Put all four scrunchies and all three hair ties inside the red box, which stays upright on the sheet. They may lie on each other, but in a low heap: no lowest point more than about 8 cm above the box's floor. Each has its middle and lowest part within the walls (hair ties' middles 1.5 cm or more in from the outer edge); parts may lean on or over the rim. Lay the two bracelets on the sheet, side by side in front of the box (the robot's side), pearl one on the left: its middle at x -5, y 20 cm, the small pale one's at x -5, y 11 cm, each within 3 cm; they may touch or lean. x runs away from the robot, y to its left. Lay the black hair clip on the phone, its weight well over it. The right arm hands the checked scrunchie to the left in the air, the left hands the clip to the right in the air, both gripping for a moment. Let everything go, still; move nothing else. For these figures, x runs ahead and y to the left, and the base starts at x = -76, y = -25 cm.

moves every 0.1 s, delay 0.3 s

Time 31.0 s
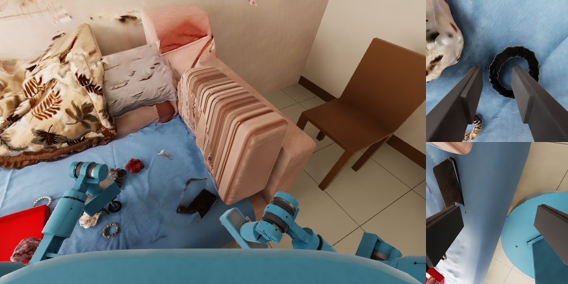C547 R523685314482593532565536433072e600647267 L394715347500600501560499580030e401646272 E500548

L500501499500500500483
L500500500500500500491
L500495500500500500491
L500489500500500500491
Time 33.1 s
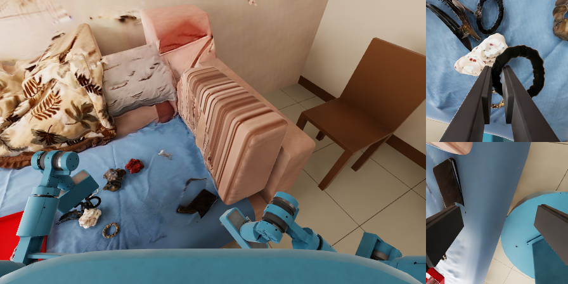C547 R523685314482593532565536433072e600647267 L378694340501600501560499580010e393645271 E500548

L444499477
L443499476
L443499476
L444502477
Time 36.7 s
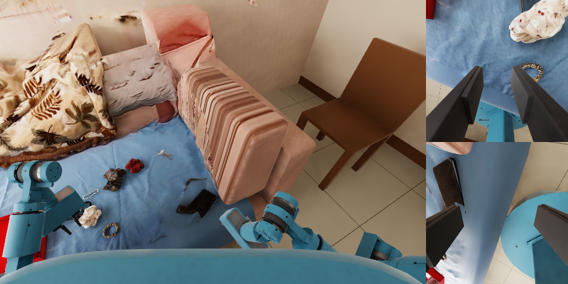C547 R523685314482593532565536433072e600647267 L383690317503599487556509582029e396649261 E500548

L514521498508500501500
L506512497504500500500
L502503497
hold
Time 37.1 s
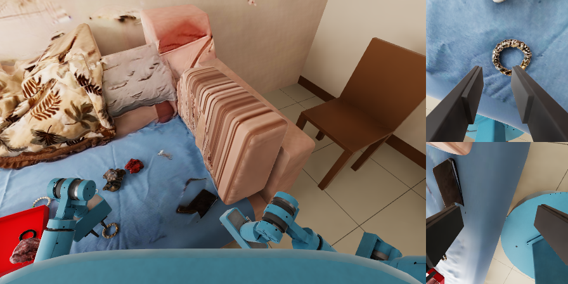C547 R523685314482593532565536433072e600647267 L399702319500600498556501583029e409652252 E500548

hold
L499508501
L497517502
L497521501
L498522501
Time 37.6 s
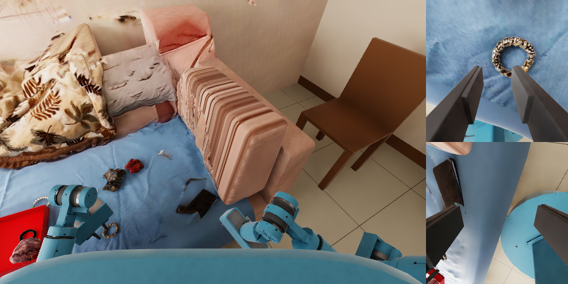C547 R523685314482593532565536433072e600647267 L400704318500600500556500583029e409653248 E500548

L499516500
L499510499e490501496
L500507500e489501496
L499505500
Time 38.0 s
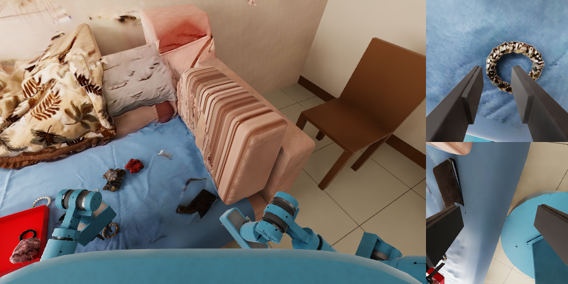C547 R523685314482593532565536433072e600647267 L399713319500600501556499583029e408653246 E500548

L499503500500500500471
L500502499500500500471
L500501499500500500484
L500500500500500500488
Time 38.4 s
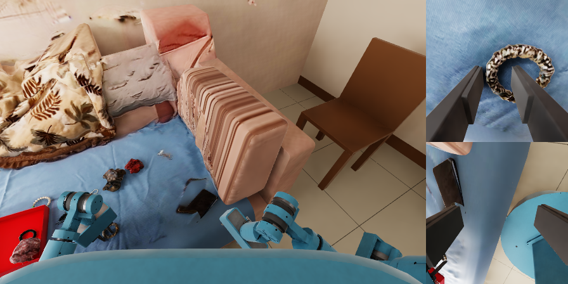C547 R523685314482593532565536433072e600647267 L399715319500600501555499583023e406653246 E500548

L500495500500500500489
L500490499500500500489
L500482500
L500475501
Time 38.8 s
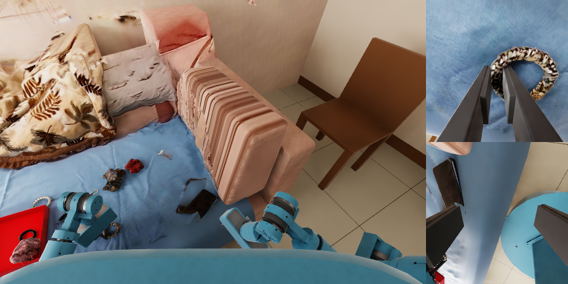C547 R523685314482593532565536433072e600647267 L399715319500600501555499583011e406653246 E500548

L501480502e495499505
L500486501e495500504
L499493500
hold
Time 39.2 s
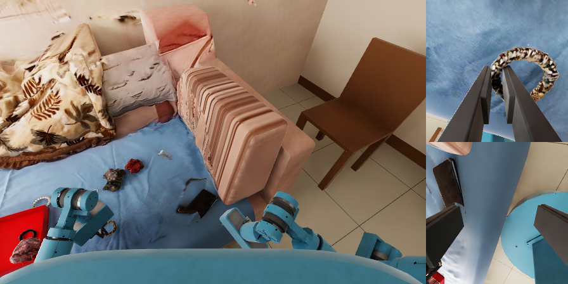C547 R523685314482593532565536433072e600647267 L399708319500600500555500583011e405653247 E500548

hold
hold
L496492498496500500507
L493484497492500499500
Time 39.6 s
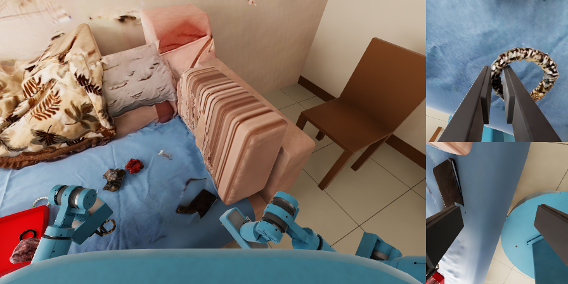C547 R523685314482593532565536433072e600647267 L399705319500600501555500583011e404653249 E500548

L484470497492500498500
L476459495492500498500
L462463492497499498500
L451469490501499498500
L444484486501499498500
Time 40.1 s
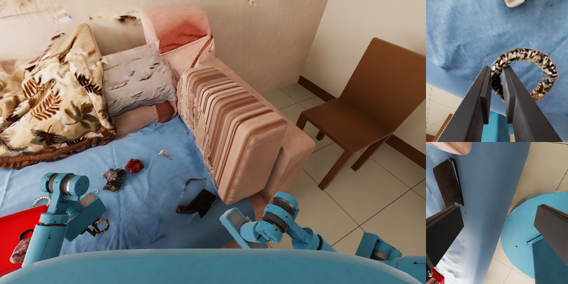C547 R523685314482593532565536433072e600647267 L394695316502599489556508583011e401651256 E500548

L441495484502499497500e469495491
L440498482502499498500e470495489
L441499482501499498500
L440499482501499498500
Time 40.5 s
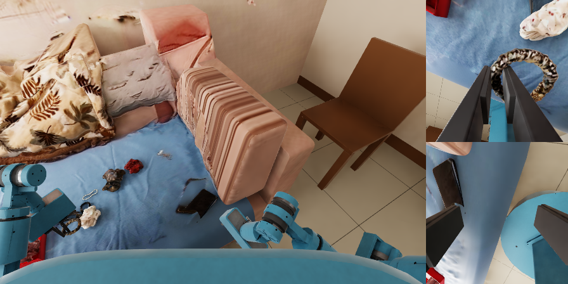C547 R523685314482593532565536433072e600647267 L373685311506599488556506583011e388648259 E500548

L440499482502499499500
L439501481502499499500
L440502481
L444513482503499503500e478491483
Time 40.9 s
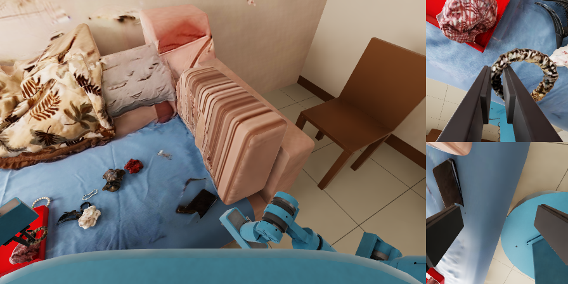C547 R523685314482593532565536433072e600647267 L348685303510599491556502583011e373645253 E500548

L448525484505499506500e489497476
L463539486504499507500
L474549490504500508500
L488544492502500504500
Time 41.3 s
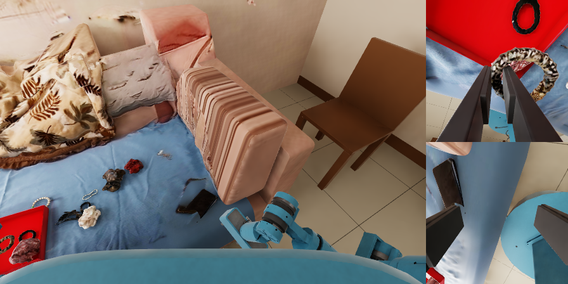C547 R523685314482593532565536433072e600647267 L323689296508600496556499583011e362640246 E500548

L497536495
L500526498
L501518499
L500509500499500500520
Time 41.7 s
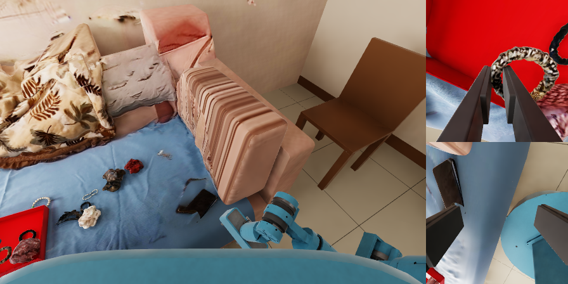C547 R523685314482593532565536433072e600647267 L312707293499600502555499584011e363642237 E500548

L500501500499500500520
L500499500500500500510
hold
hold
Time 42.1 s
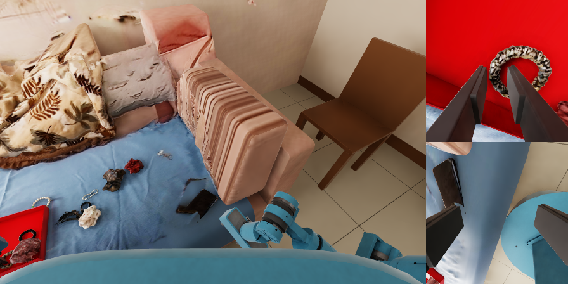C547 R523685314482593532565536433072e600647267 L312714292499600501555500584026e364642237 E500548

hold
L500491501
L500481501
L502473515502504501500
L503467530503508502500
L506478548503508503500
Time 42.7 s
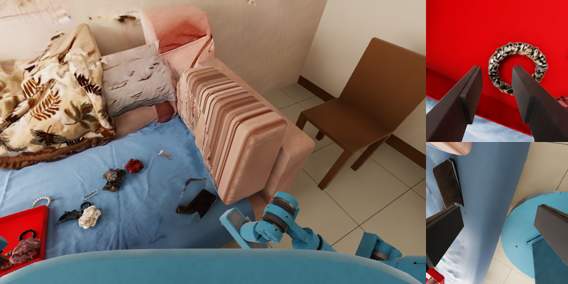C547 R523685314482593532565536433072e600647267 L313711292500600500555500583031e364642238 E500548

L508492562504507503500
L509497566504508503500
L509499564503508503500
L509499565503508503500
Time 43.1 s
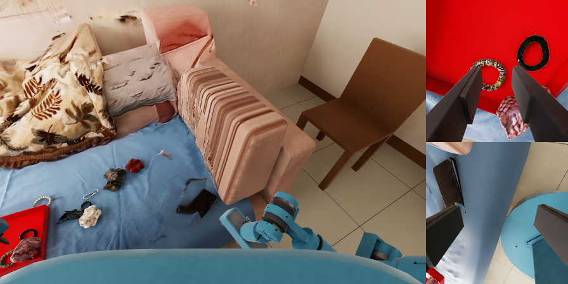C547 R523685314482593532565536433072e600647267 L314701308496600505563499577031e361640246 E500548

L509498565503508503500
L509502561502507502500
L508505555502507502500
L505508537502506503500
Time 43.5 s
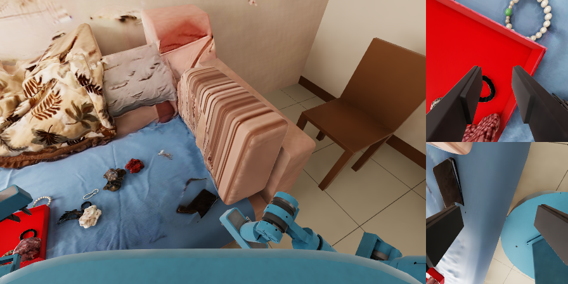C547 R523685314482593532565536433072e600647267 L318701336492599510572499569031e360636263 E500548

L503511520502504502500
L502507508
hold
hold
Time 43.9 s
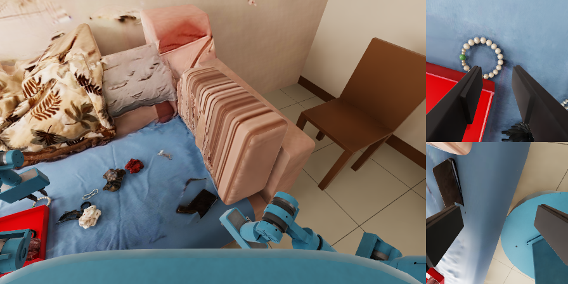C547 R523685314482593532565536433072e600647267 L320703356490598514578499563031e361630277 E500548

hold
L498508500
L497516500499501501500
L497520500
L496521501
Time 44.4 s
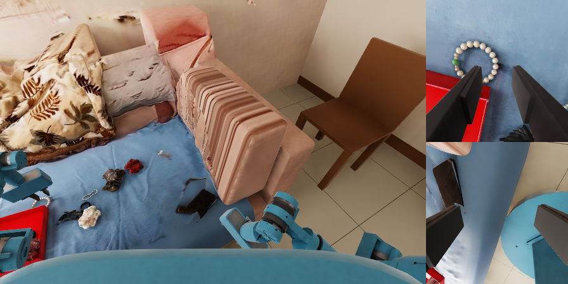C547 R523685314482593532565536433072e600647267 L320705357489598515579499562031e361630278 E500548

L497515501
L499509500
L500506500
L500505500
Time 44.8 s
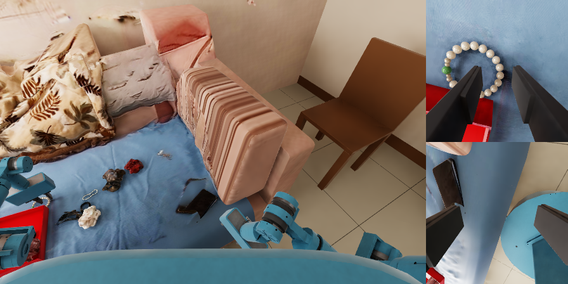C547 R523685314482593532565536433072e600647267 L318713357488598514579501561031e362629280 E500548

L500503501500500500469
L500502501500500500469
L500501500500500500483
L500500499500500500490
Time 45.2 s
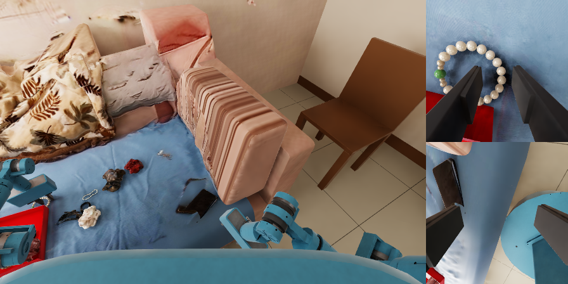C547 R523685314482593532565536433072e600647267 L318716357488598514579501561024e362628281 E500548

L500494500500500500490
L500489500500500500490
L499482500
L500476500
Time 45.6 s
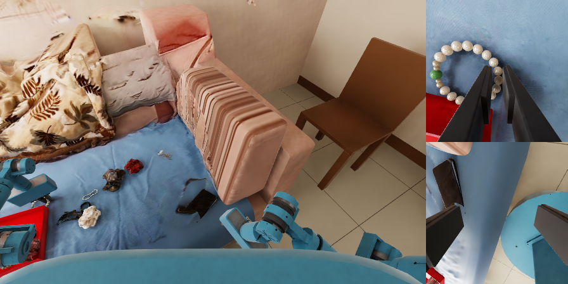C547 R523685314482593532565536433072e600647267 L318716358488598514579501561011e362628281 E500548

L500480500
L499486501
L499493500
hold
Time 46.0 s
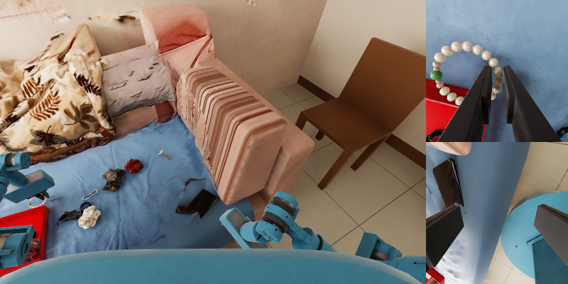C547 R523685314482593532565536433072e600647267 L319708358489598514580500560011e361629280 E500548

hold
hold
L501493496494500495507
L502485491487500490500
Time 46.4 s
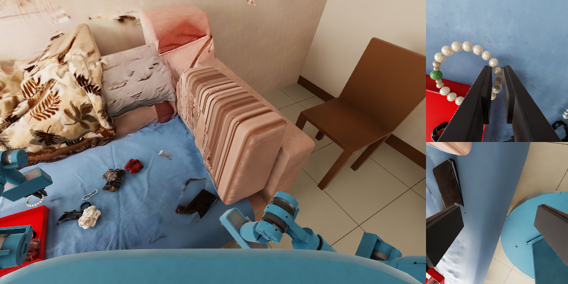C547 R523685314482593532565536433072e600647267 L319705358489598514580500560011e360627281 E500548

L502473481486499489500
L504464472487499489500
L505472460494500493500
L505481449501500498500
L507492442502500499500
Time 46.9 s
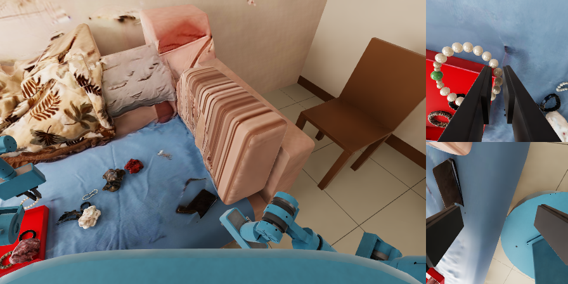C547 R523685314482593532565536433072e600647267 L321697350503600496579500561011e356620286 E500548

L508501439501499498500
L508502439502499498500
L507502439
L507502439502500498500
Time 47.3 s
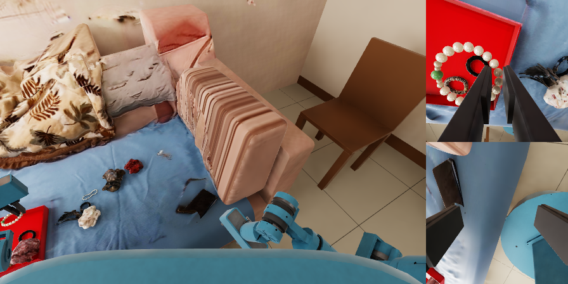C547 R523685314482593532565536433072e600647267 L323689328508600495579497561011e355629270 E500548

L508502440503500497500
L507508442506499505500
L507514442510499513500
L508532454509500514500
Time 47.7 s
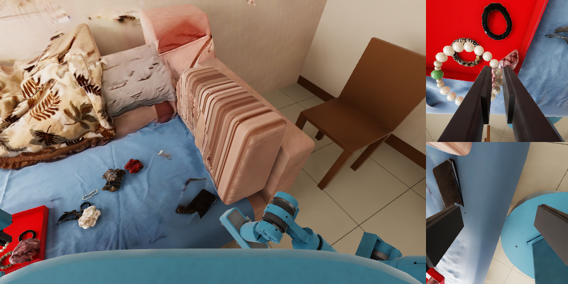C547 R523685314482593532565536433072e600647267 L327690303511599499579492561011e361639246 E500548

L506546466508500515500
L506543480503500508500e546507473
L505536489e524505498
L501525498
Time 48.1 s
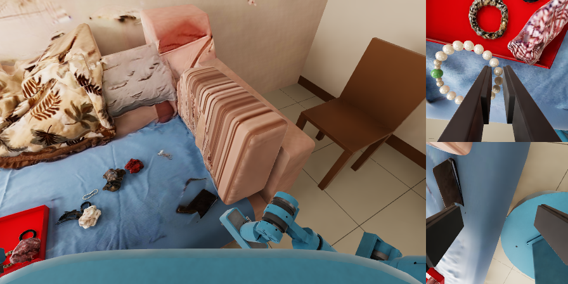C547 R522685314482593532565536433072e600647267 L329699283492599513579498561011e378647220 E500548

L501518499
L501509500500500499518
L501502500500500499518
L500500500500500500509e505502504
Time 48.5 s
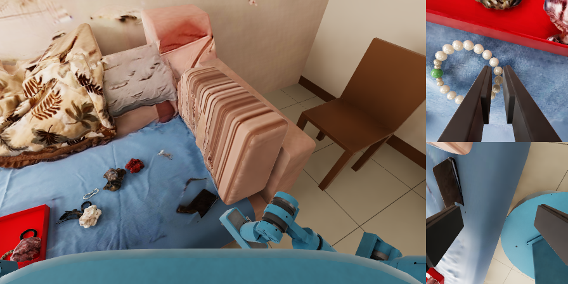C547 R523685314482593532565536433072e600647267 L330713279489598514579500561011e389648214 E500548

Le505502504
hold
hold
hold
